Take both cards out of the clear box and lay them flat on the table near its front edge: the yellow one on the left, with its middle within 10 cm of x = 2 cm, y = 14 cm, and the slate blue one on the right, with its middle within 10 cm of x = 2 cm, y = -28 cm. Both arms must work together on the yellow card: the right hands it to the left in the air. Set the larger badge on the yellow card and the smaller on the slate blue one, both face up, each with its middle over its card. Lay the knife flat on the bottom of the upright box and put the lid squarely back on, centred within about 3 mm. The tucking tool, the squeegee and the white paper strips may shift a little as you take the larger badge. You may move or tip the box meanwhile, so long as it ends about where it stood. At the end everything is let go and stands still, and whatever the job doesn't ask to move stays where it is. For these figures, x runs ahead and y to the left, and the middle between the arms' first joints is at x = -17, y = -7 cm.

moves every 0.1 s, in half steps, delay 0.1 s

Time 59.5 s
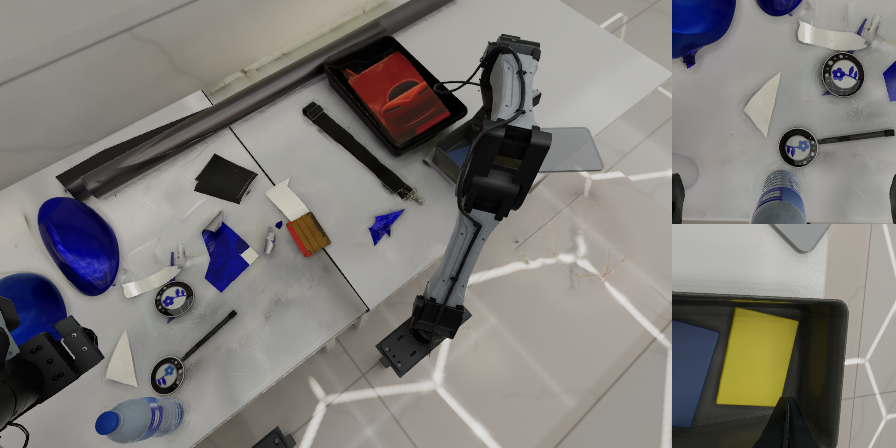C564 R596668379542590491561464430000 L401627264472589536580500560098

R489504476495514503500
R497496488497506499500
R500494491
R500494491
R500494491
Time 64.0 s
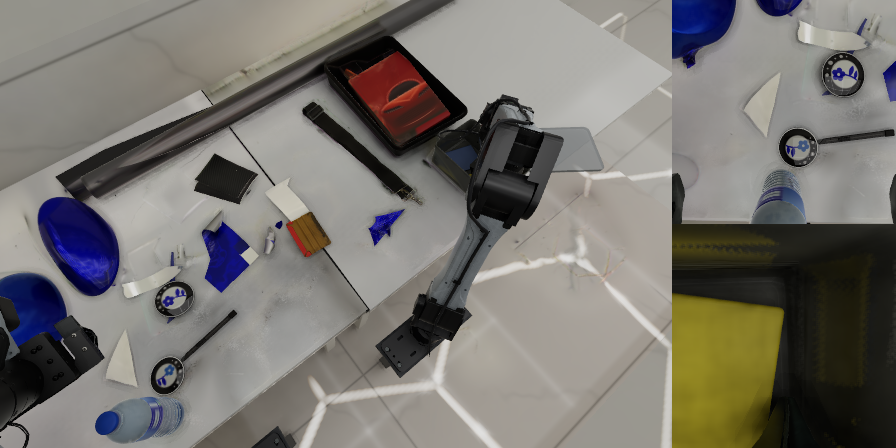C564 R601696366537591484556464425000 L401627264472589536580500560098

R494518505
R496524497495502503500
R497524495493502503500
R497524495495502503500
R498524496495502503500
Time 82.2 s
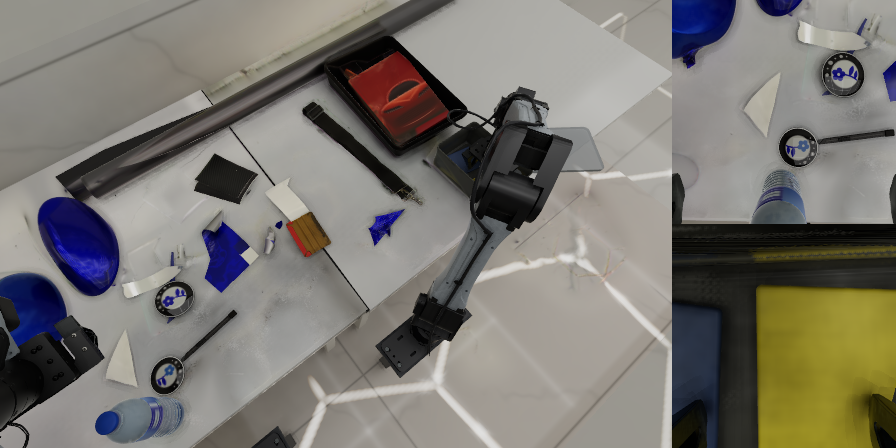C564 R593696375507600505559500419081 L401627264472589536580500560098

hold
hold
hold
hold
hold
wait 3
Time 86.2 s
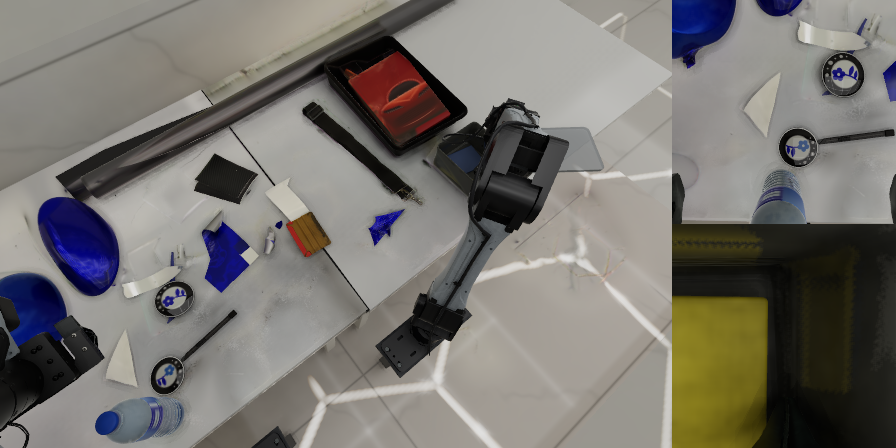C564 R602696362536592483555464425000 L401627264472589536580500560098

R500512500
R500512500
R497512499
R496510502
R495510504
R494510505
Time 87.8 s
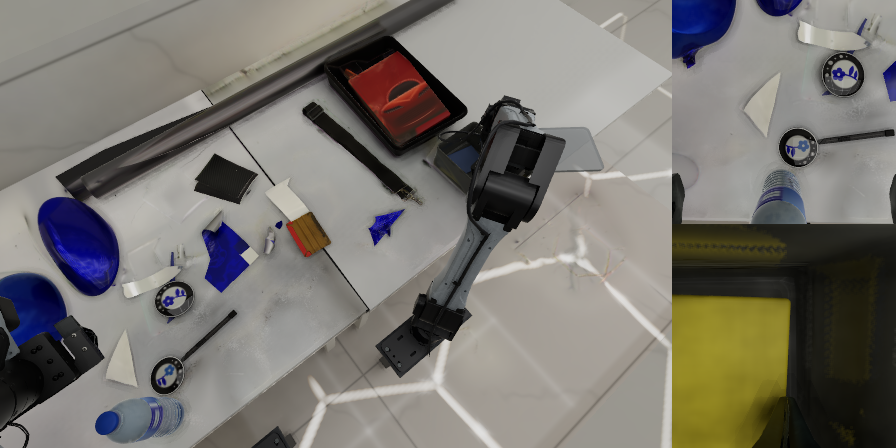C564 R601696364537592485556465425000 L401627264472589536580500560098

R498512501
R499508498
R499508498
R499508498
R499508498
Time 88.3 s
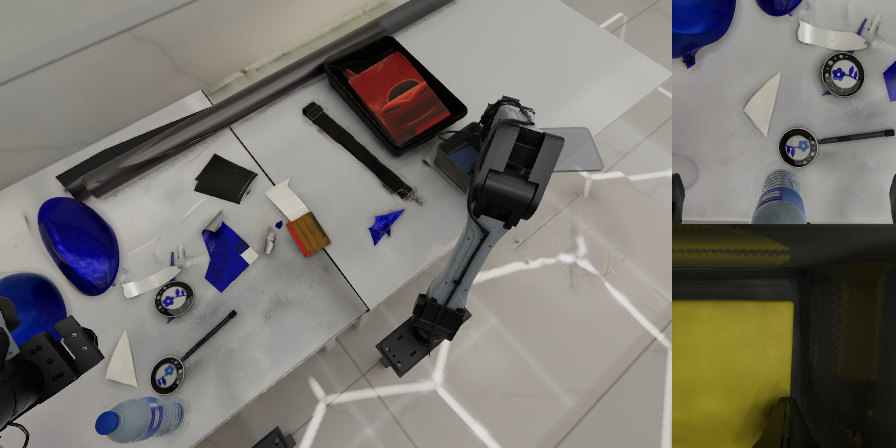C564 R601697364536592483555464425000 L401627264472589536580500560098

R499506498
R499506498
R499506498
R499506498
R497506499
R497500499
R499496498
R501494497
R504492494
R509492491
R512492488
R514494487
R515496484
R515500484
R511502486
R509506487
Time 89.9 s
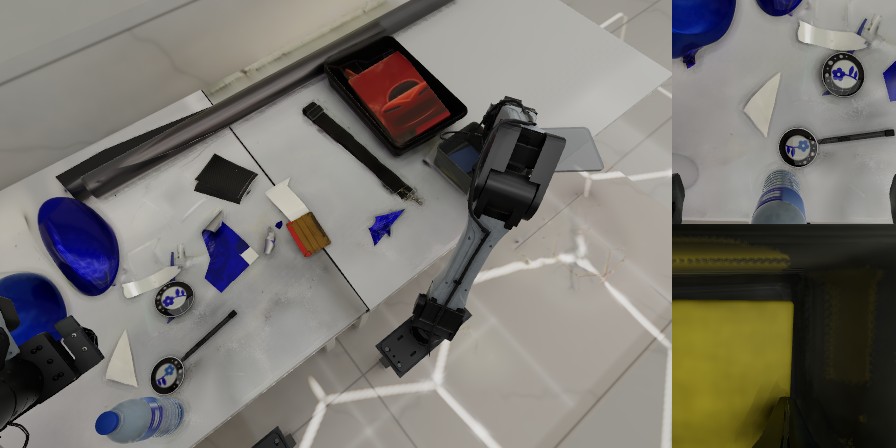C564 R602697364536592483555464425000 L401627264472589536580500560098

R507510488
R507512488
R507514488
R507516486
R507516486
R505516487
R505516487
R505516487
R505516487
R505516487
R505516487
R505516487
R505516487
R502510490
R500506496
R499506498
R499504503
R495504504
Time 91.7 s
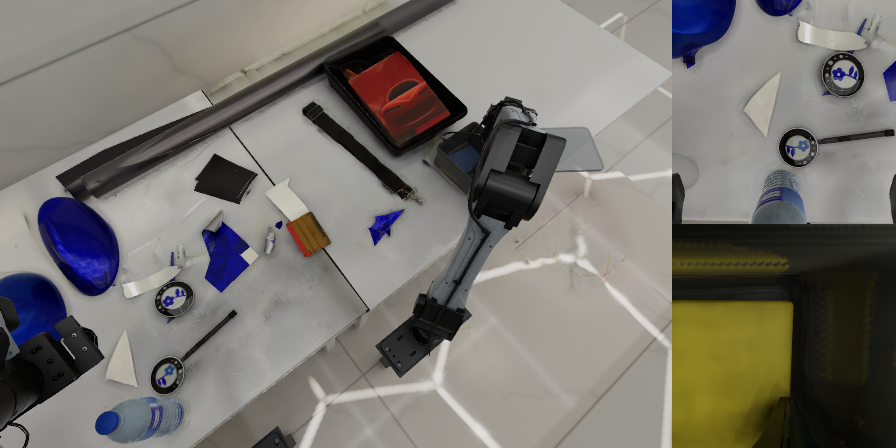C564 R602697364537591483555463425000 L401627264472589536580500560098

R494504505
R492504506
R490504507
R488504508
R485504509
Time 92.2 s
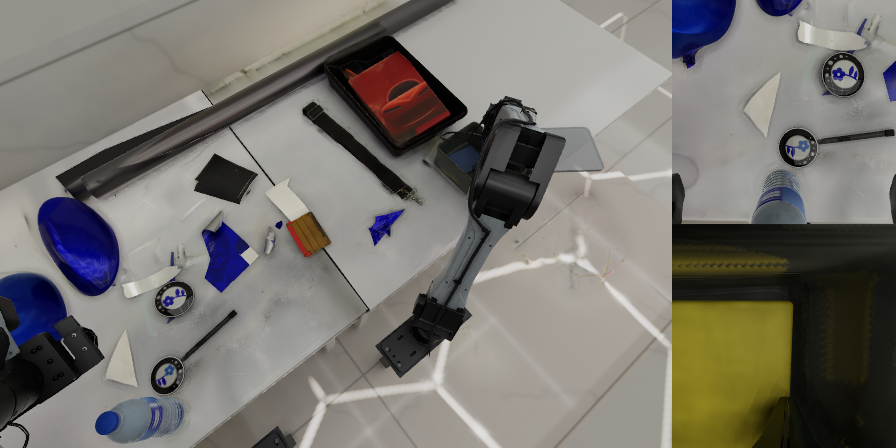C564 R602697364537591482555462425000 L401627264472589536580500560098

R483504510
R481504511
R483504510
R483504510504498505500
R485504509504498505500
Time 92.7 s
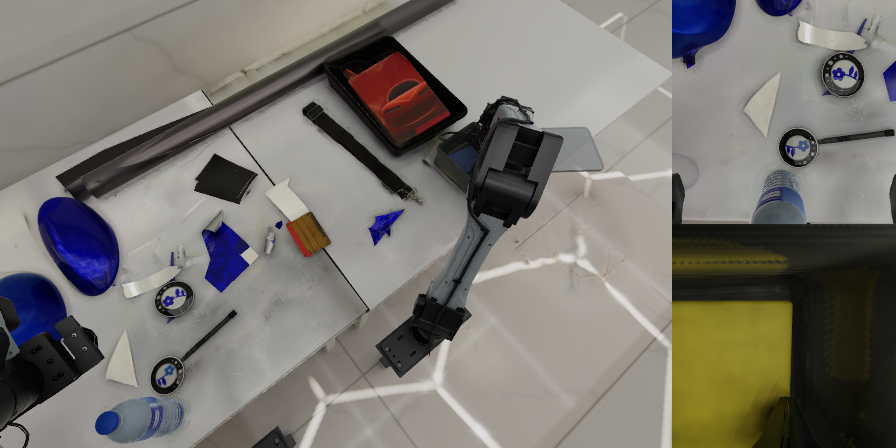C564 R602697364539590481554461425000 L401627264472589536580500560098

R485504509504498505500
R485504509503498505500
R486504509503498505500
R487504506503498505500
R489504505503500505500
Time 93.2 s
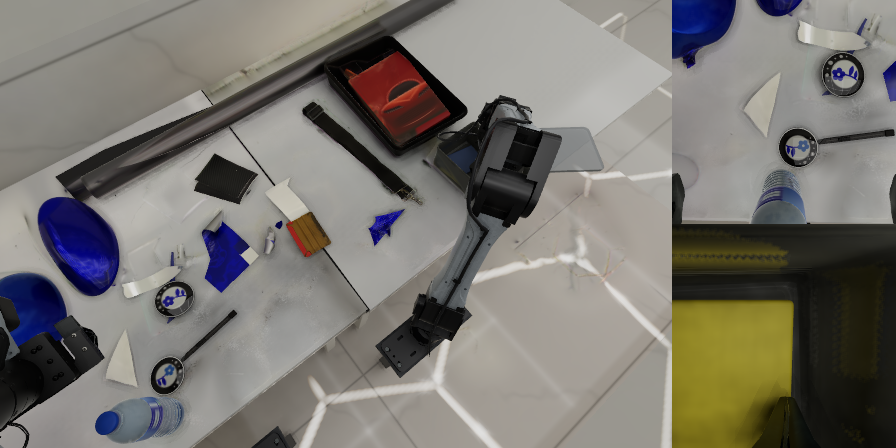C564 R601697365539590481554461426000 L401627264472589536580500560098

R491504504
R491504504
R489502505
R488500508
R486500509
R489500510
R492500506
R494500505
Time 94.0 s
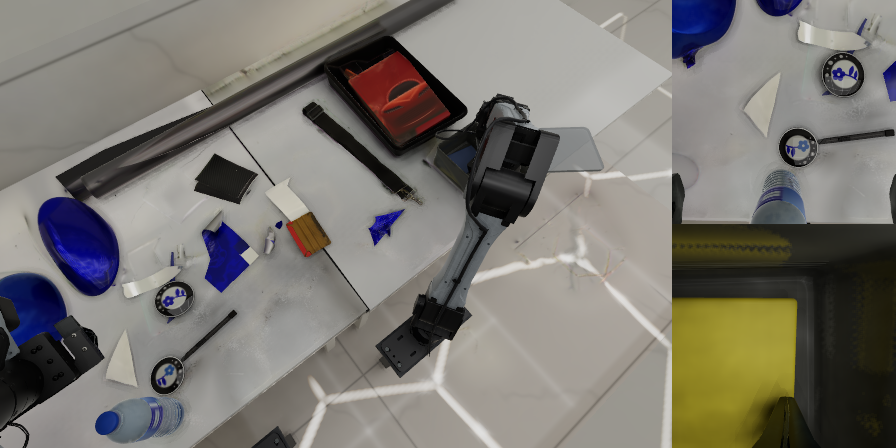C564 R599697366538591482555463425000 L401627264472589536580500560098

R495500504
R495500504
R497500504
hold
hold
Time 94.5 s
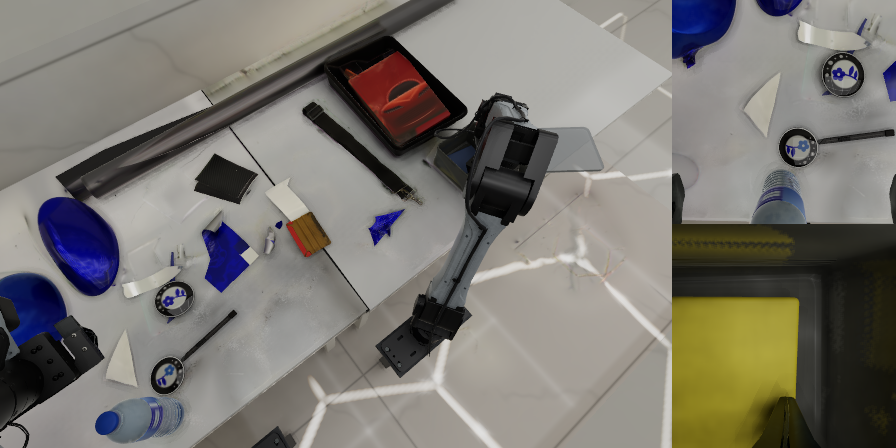C564 R599697367537591482555463425000 L401627264472589536580500560098

hold
R498492501
R500484500
R500474500
R504466498
R508458494
R514450493498500492500
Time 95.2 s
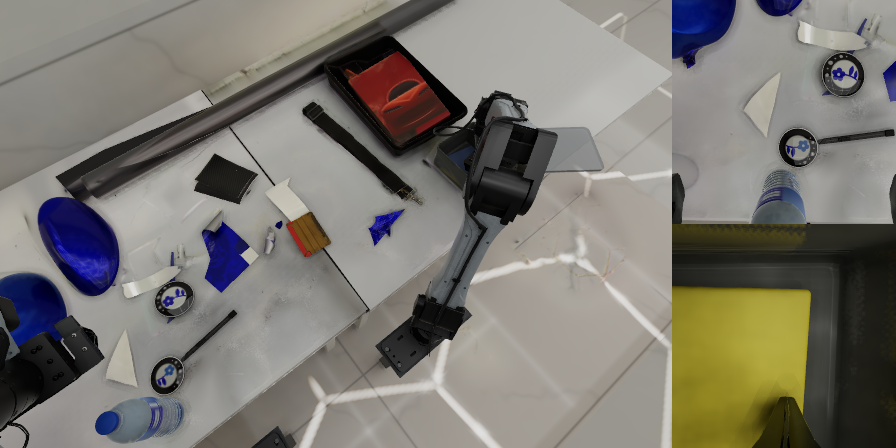C564 R597696368533593483557466425000 L401627264472589536580500560098

R516452492501500493500
R514452493502500495500
R511454499511502504500
R508454507519502511500
R505458515528502522532
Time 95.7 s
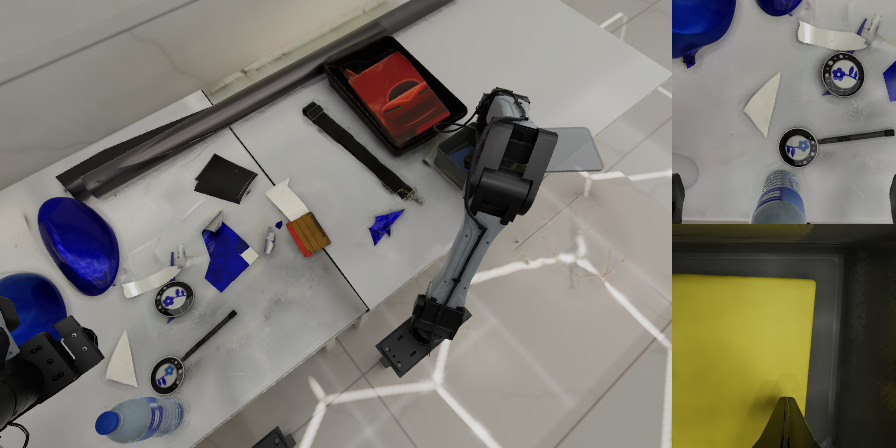C564 R595695368529594483558469425000 L401627264472589536580500560098

R506458522536504529532
R507458525537502527540
R506464526538502524532
R507470519527498511539
R510476511519496502524
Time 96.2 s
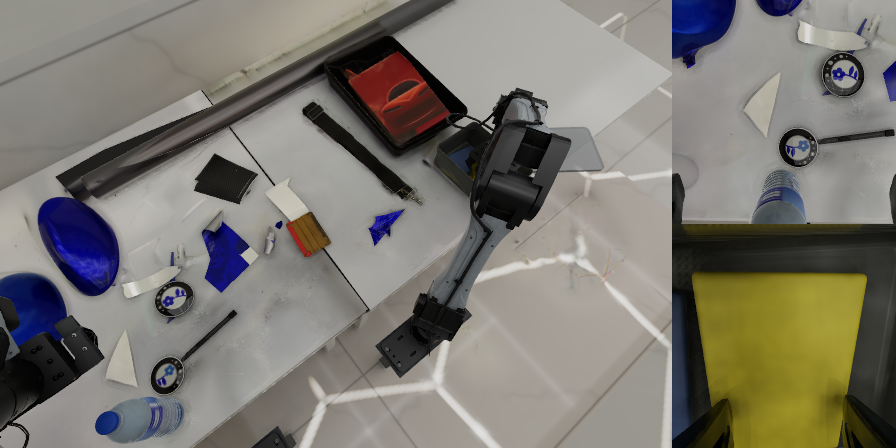C564 R592696372507600497558494419063 L401627264472589536580500560098

R515476504513496494509
R521476501511498490500
R523478498508498489500
R524478495506498488500
R524478495506498488500
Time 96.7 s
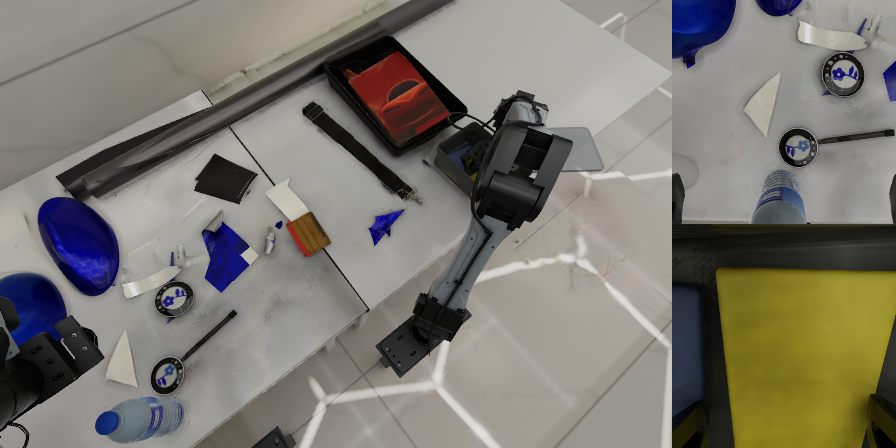C564 R591697373503600502559500419079 L401627264472589536580500560098

R523478493504498489500
R523478493504498489500
R523478493504498489500
R523478493504498489500
R522478494505500491500
R520480495505500491500
R514480498503500492500
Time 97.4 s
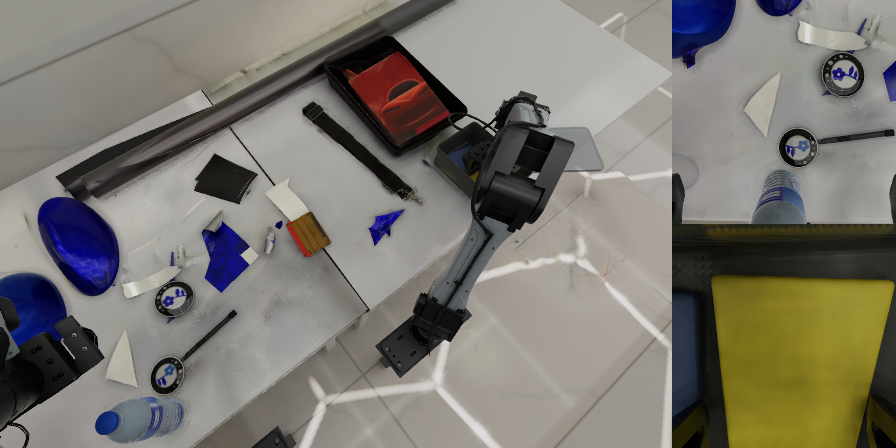C564 R592697373504600504559500419079 L401627264472589536580500560098

R506486499
R503494501
hold
hold
hold
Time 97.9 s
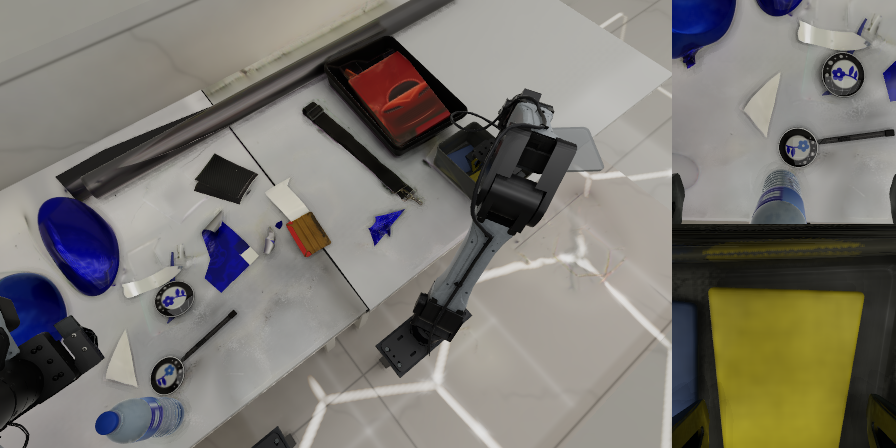C564 R594695372508600505559499420079 L401627264472589536580500560098

hold
R498510501
R496520502
R499528503
R497536499
R496532497
R496528497
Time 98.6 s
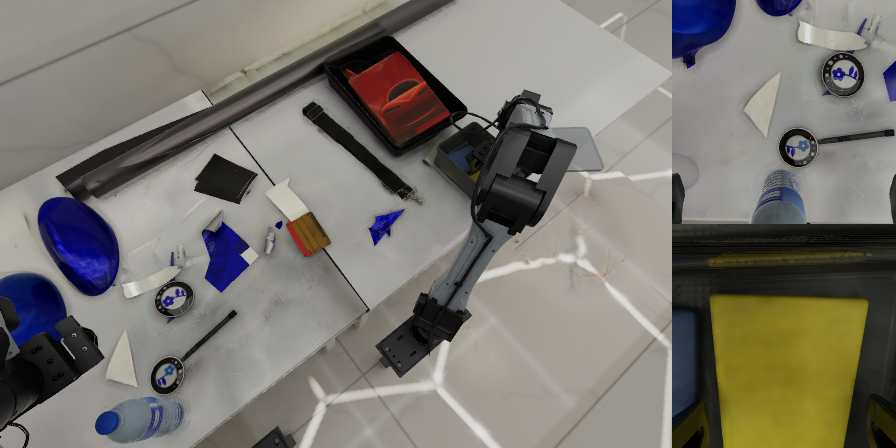C564 R594696373508599506559500419079 L401627264472589536580500560098

R496524497
R496522497
R496524495
R496524495495502504500
R495522494495502504500
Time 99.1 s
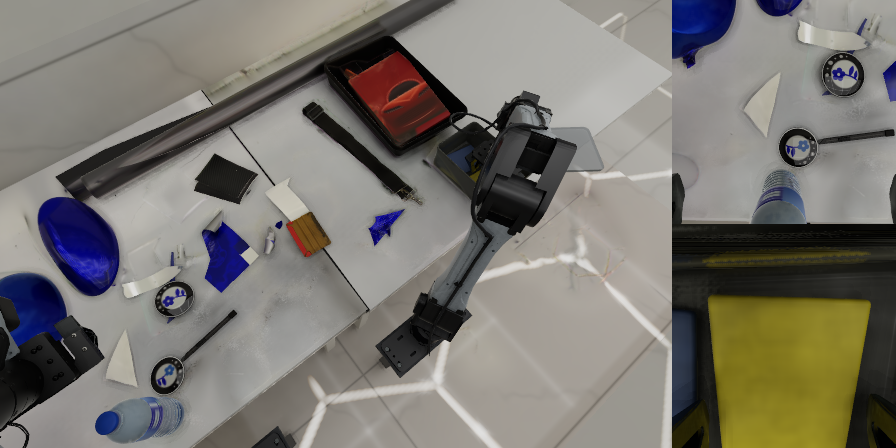C564 R594696373509599506559500419079 L401627264472589536580500560098

R496520495
R496512495
R497504499
hold
hold
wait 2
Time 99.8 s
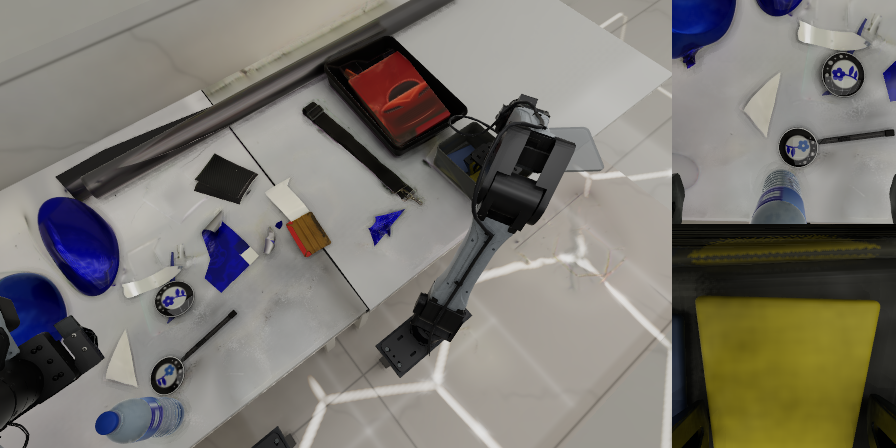C564 R594698373508600505559500419079 L401627264472589536580500560098

R498502501500500500480
R498502501500500500480
R499502498500500500489
R499502498498498501490
R500484500500498500490
R498468501500498500490
R491432509
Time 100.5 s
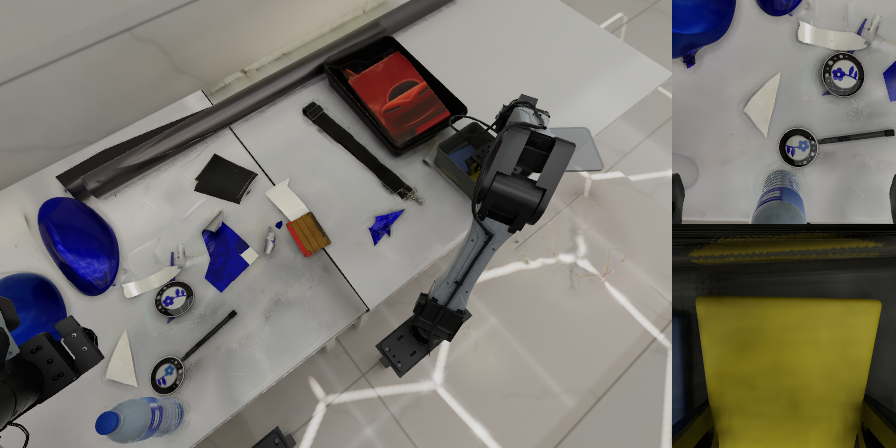C564 R594698373507600505559500419070 L401627264472589536580500560098

R486398518
R487360524
R484342514
R456338486503500501490
R425344463504500505490
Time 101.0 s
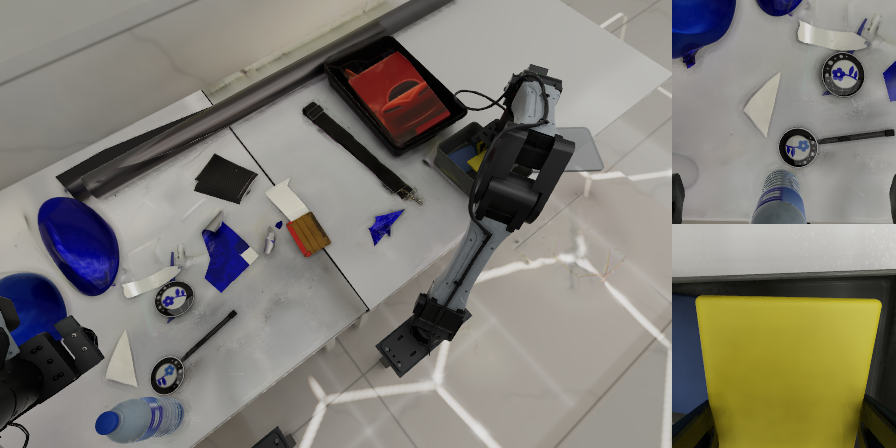C564 R593681378508599507559501420070 L401627264472589536580500560098

R380370442521498517490
R355382440542494524490
R340404438558492534490 L514502524521494492494
R340416456570490540490 L528504549541488485494
R340426476574484549490 L543504577562484473500
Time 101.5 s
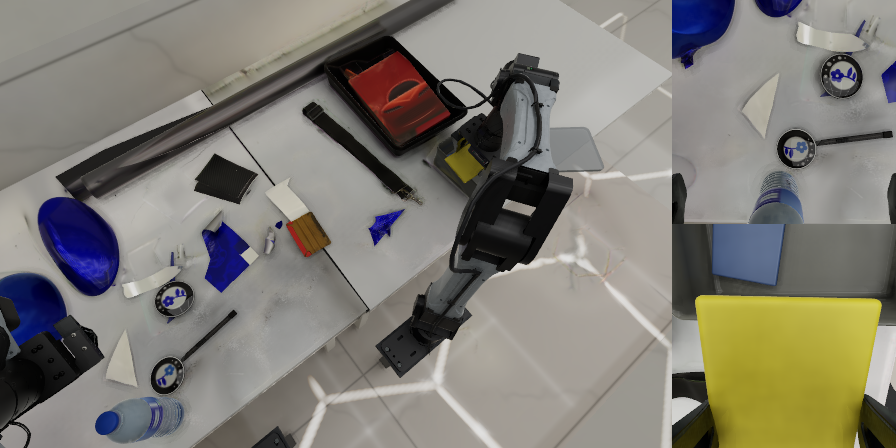C564 R569663364495598519560518422070 L402628265473588538579497561095

R338428486572480554490 L551492600579482465500
R337424487568472561490 L552482615585486455500
R332420482566466564490 L551478622586490448500
R330416477558460568490 L553472626585498440500
R327414471555454569490 L555470626583506437500
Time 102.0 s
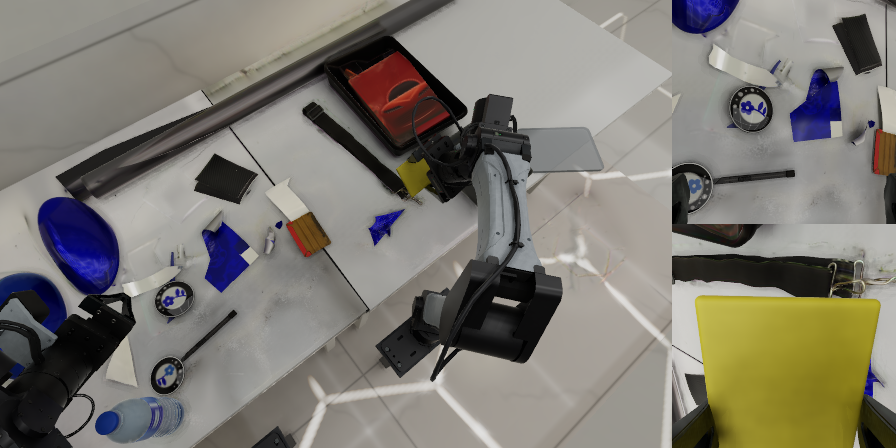C564 R539657355459579546554561442070 L412633280488572568566454560093

R327410467549448570490 L560462627577514433500
R329410461544444570490 L563456625571522431500
R332406458539438568490 L565452624563532428500
R335404454536436567490 L566460621554542426500
R340400452533432564490 L568464616543552427500
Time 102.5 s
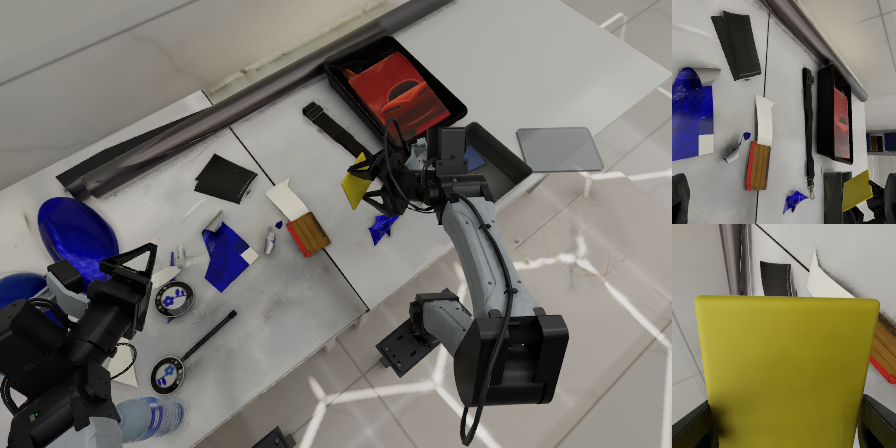C564 R506651345419547536537587469070 L423635302520541589537413532093

R345400449532430562490 L574462611536558430500
R350400449529426557490 L579460597527560441500
R353402446528424555490 L583458587521560450500
R364400447529426548490 L581452568520548466500
R379398449530430545490 L579450555517534481500
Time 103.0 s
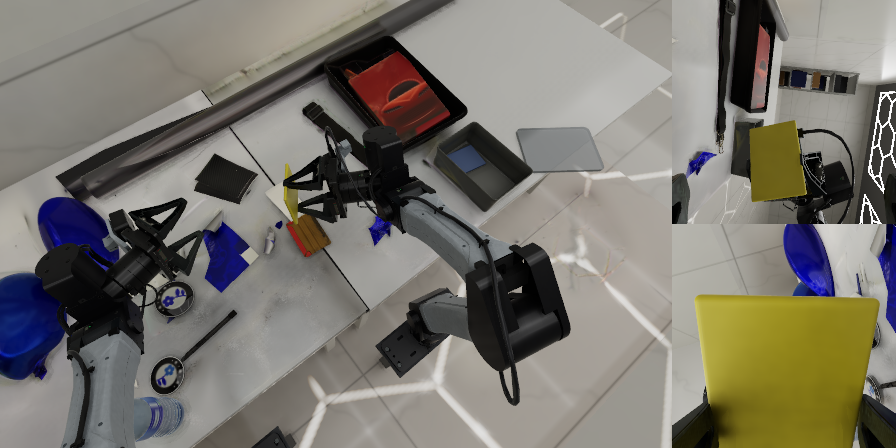C564 R474647335402518495519596481070 L436639324558514580501401517093

R411394460533446542490 L572458535516520492500
R439404465532458536490 L558466528514512498500
R473422475528474527490 L531476519511504499500
R491434485525484521490 L509484515507498501500
R499446489521492517490 L499488512505498502500
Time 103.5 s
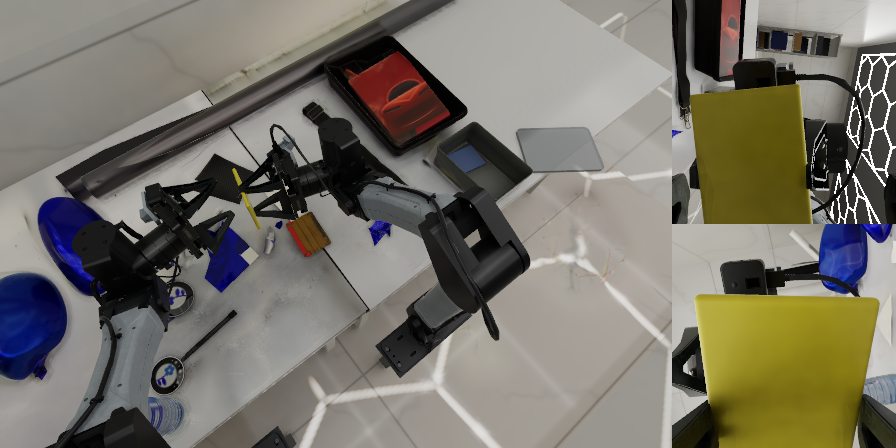C564 R458639330406504468508599490070 L448635330569506572496401512093

R500456491518494514490 L498490510505498502500
R499460494517496512490 L498490510505498502500
R499460494517496512490 L498490510505498502500
R500466496516498510490 L499492507
R500472496513498509490 L501494506
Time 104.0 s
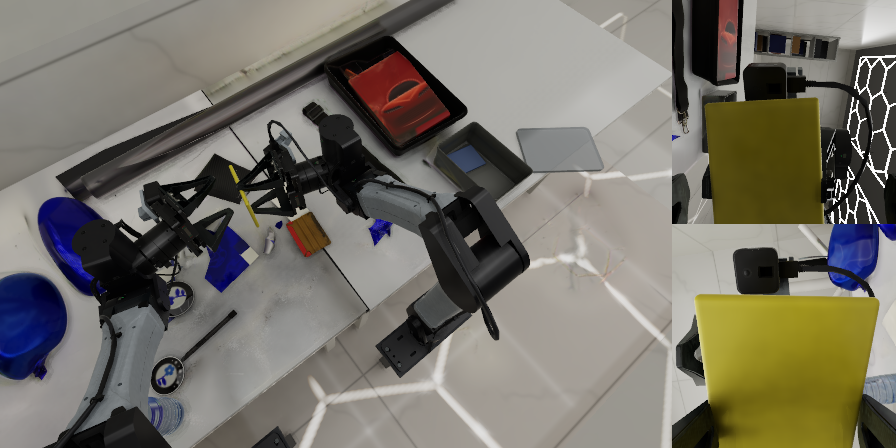C564 R458636330406502465505600494070 L448634331568505573496401510093

R502482495507500506490
R502486495506500504490
R503490496
R501496497
hold
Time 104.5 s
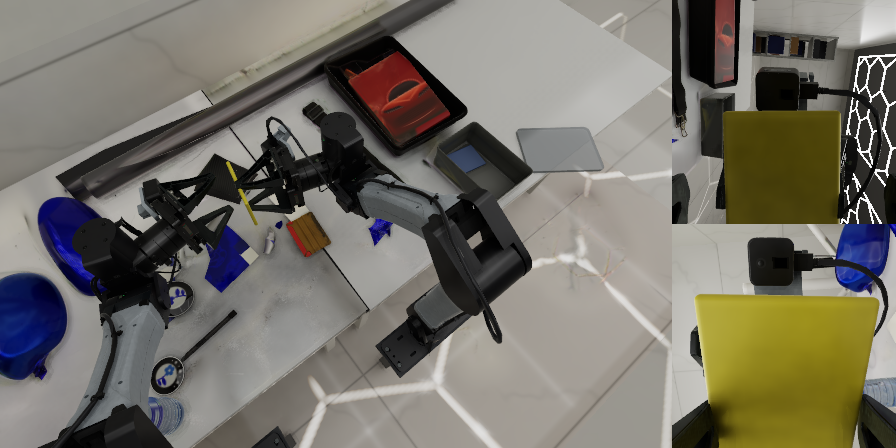C564 R458633329406501465502600498070 L448633331568504573497400509093

hold
R499504503
R499504503
R499504503
hold
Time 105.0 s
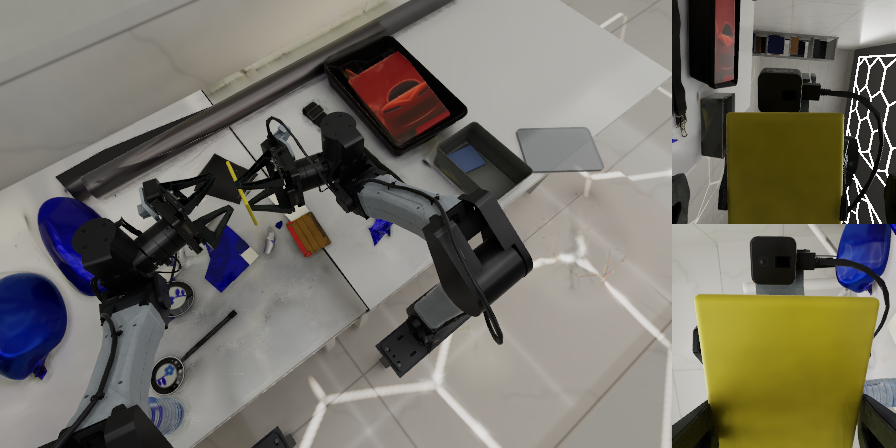C564 R458633329406501465501600499070 L448633331568504573497400509093

hold
hold
hold
L509504505501504497500
L518506509505506496500
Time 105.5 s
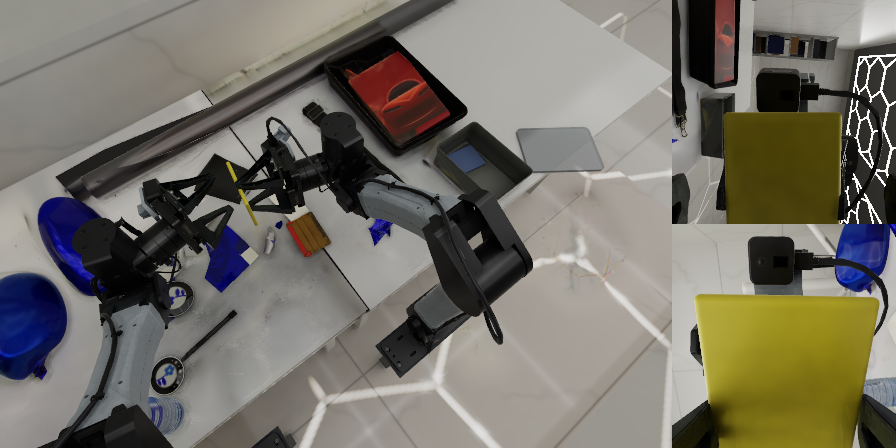C564 R458633329406501465502600499070 L448633331568504573496400509093

L531506514505506496500
L536500516
L532496511
L522494509
L509498509
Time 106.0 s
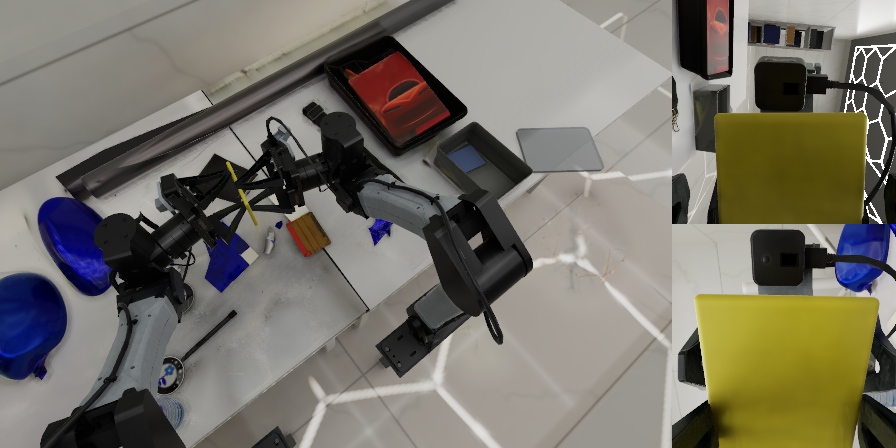C564 R458633329406501465502600499070 L455634334571502570495400508093

L503500507
L500500504
hold
hold
hold
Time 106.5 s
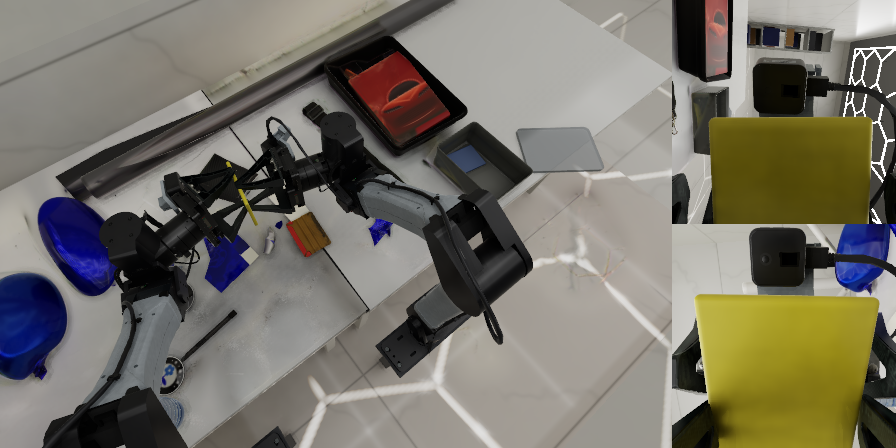C564 R458633329406501465502600499070 L455634335570502571495400508093

L499498503500500500467
L499498503500500500467
L501498502500500500482
L500502500500500500491
L500502500500500500491
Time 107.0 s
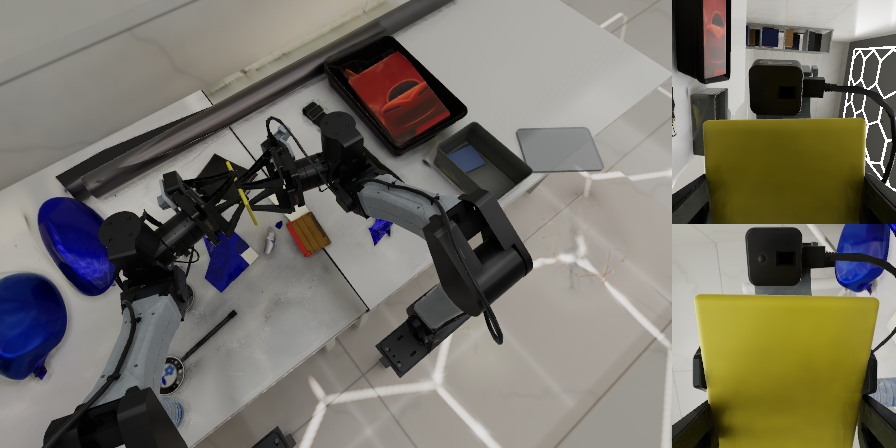C564 R458633329406501465502600499070 L455633335570501571495400507069

L500502500500500500491
R500500500500500500518
R500500500500500500518
R500500500500500500513
hold
hold
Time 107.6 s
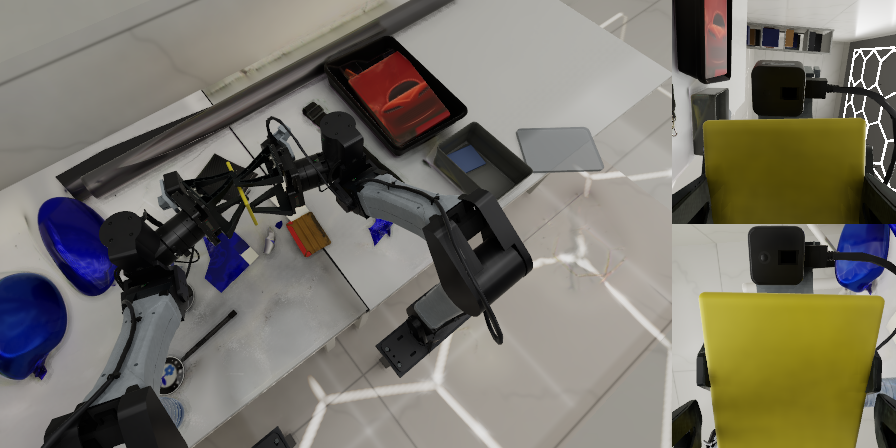C564 R458633329406501465502600499086 L455634335570502571495400507069

hold
R524500509
R545500516
R581506530497510499500 L472500482
R606510536496520497500 L443502467501498502490
R629520539496542491500 L435526438503488521490
R637524542496558486500 L440548411507480539490
R641536546494570478500 L475558397510480559490
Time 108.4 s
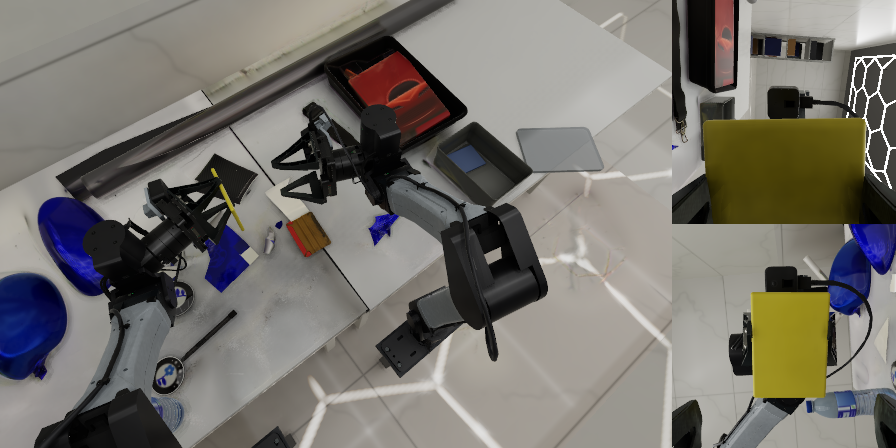C564 R476633339402502482503600498086 L447637331566504575498400508069

R638552552489574472500 L495558401511482574490
R638570559481576465500 L498570408504486584490
R643578559477578460500 L492588409496488590490
R647572559475576452460 L491602407486496593490
R650564555477572447460 L491608402479504596490
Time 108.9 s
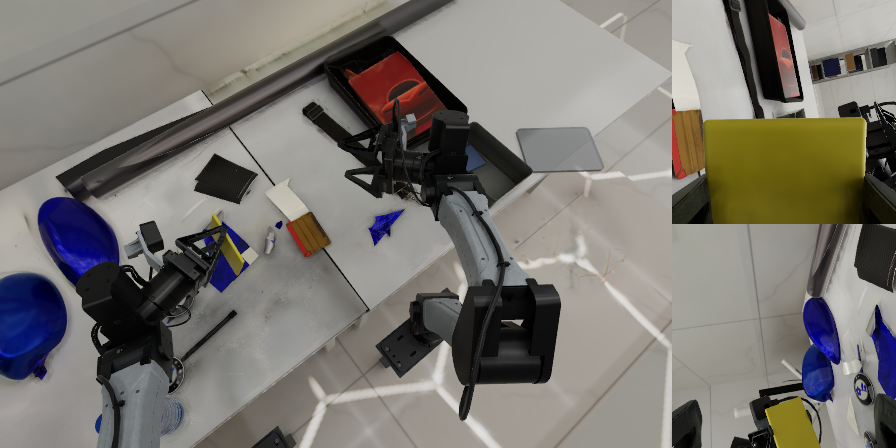C564 R505639352408519533517598490078 L447645314551525582541409502069

R654560554474566441460 L493606401473516597490
R655568551468562438460 L496606398467524595490
R657574552459558437461 L500602398463536590490
R660576548454554435482 L503592399462544589490
R663570545449548434500 L501578400462552584490
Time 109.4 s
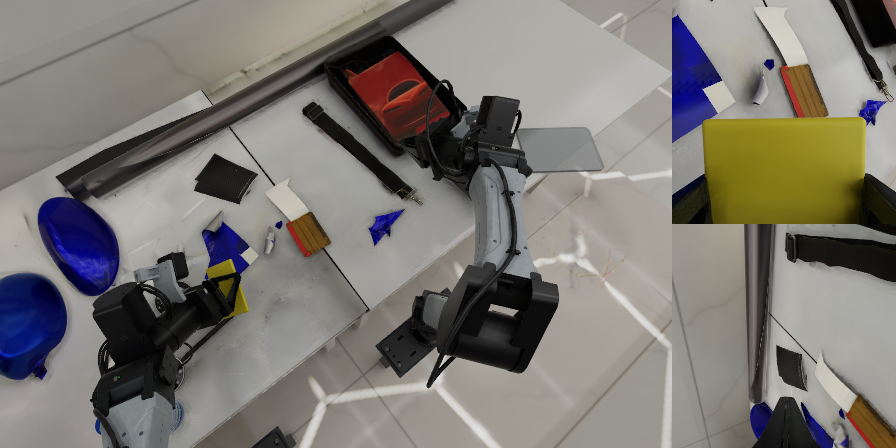C564 R535646367442553562540585466000 L446661299534561572584446506069

R665568541444544433500 L500568402464558579490
R660568535442538439500 L496566402463564573490
R655568529440532444500 L495570401462568569490
R629570516449524458500 L493582401463564557490
R608566509457516470500 L492596404463558548490
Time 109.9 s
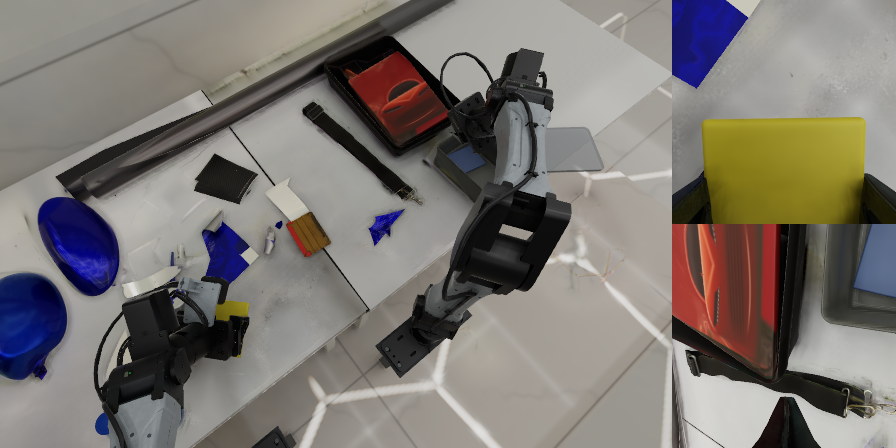C564 R565655382483583553554552434000 L446674285520586547597488480069

R582570501469510481500 L490610409471540532490
R571568506478506491500 L491612420478526519490
R556560507487502495500 L490586447489514510490
R545548512492502497500 L492558473497508504490
R528526507 L491538491
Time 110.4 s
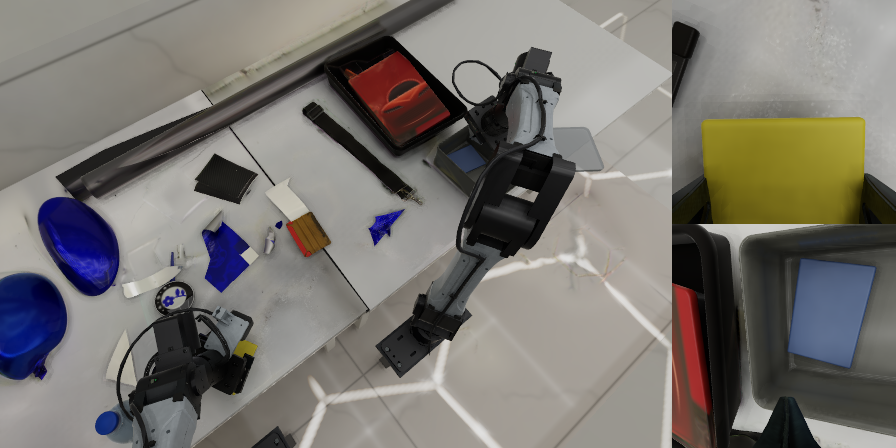C564 R580668386494592540555536424000 L446693271513594530592500460069

R514510502 L497532493
R508502498 L501524488
R506502495 L503516488
R506504493 L504510485
R506506493 L505510482494500496490
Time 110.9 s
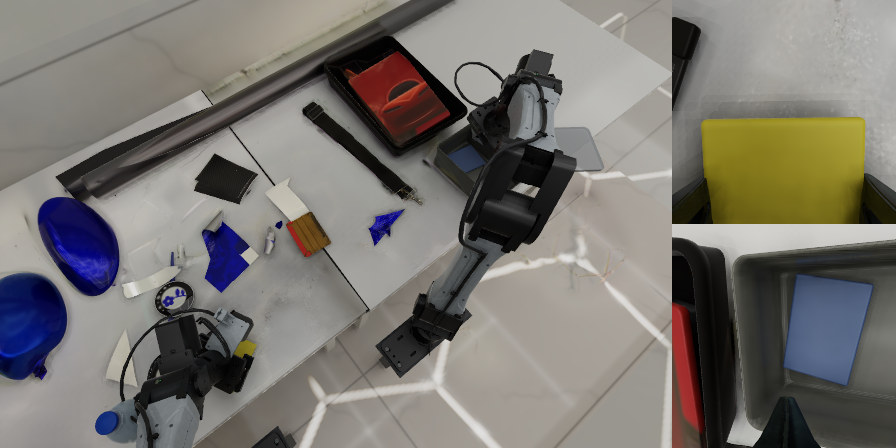C564 R582670387495592540555536425000 L444696273512594533591503459069

R506506493 L505512478492500497529
R504506494 L505512478492500497529
R501506493 L505510478492500497520
R497504495 L505506482494500496500
R498504496 L503504488
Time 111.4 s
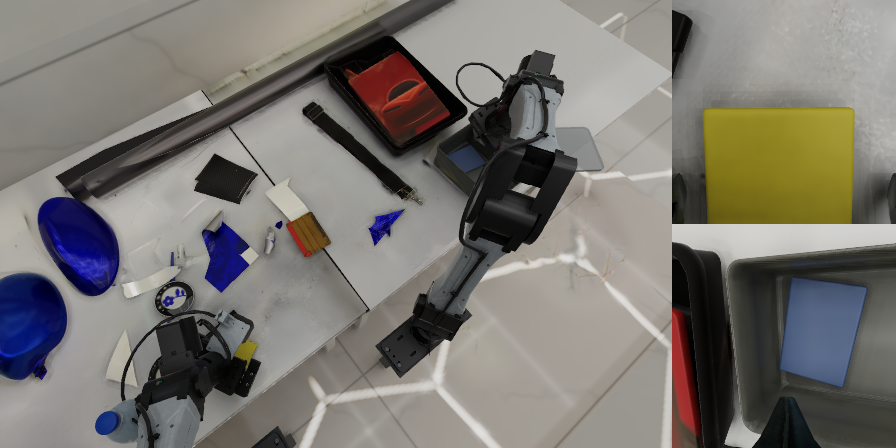C564 R583670387495592540555535424000 L444697271512594532591502459096

R498504496 L503502492
L503500496
L504498500
L503498501
L504498503
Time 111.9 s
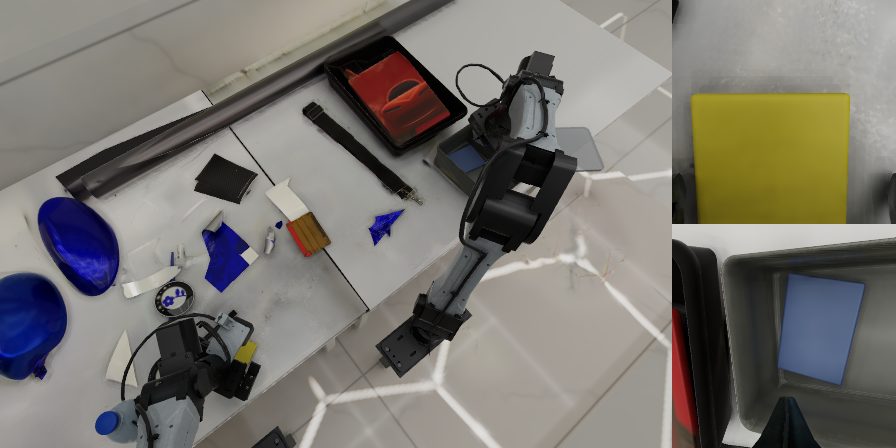C564 R583671387495592539555535424000 L444698270513595530591501459096

L502498504
hold
hold
hold
R498532514 L499478503
